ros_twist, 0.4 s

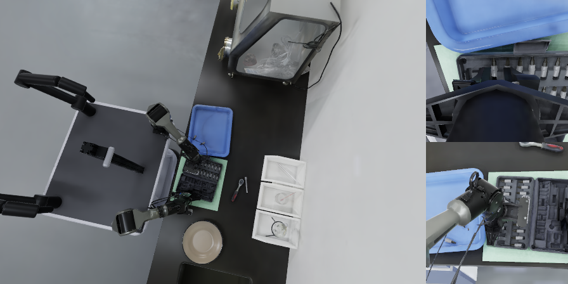R 267 -74 30, 3 35 -94, 100 5 5, 0. L 268 115 42, 3 -1 -100, 99 -10 3, 18. Camera 400 -88 1337, -4 25 -97, 98 20 1

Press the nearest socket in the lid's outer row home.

right_twist: {linear: {x: 0.000, y: 0.000, z: 0.000}, angular: {x: 0.00, y: 0.00, z: 0.00}}
right_gripper: {position: 0.000}
left_twist: {linear: {x: 0.027, y: -0.010, z: 0.016}, angular: {x: -0.04, y: -0.51, z: -0.61}}
left_gripper: {position: 0.017}
